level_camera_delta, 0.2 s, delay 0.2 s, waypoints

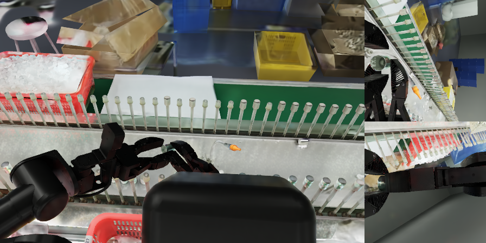R -21 684 505, -60 0 80, 33 -91 25, 25. L -48 671 493, 75 34 56, 60 0 -80, 41. Camera 1063, 0 75 67, 100 0 0

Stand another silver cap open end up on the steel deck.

R500500500499499501492 L500500497500499500475
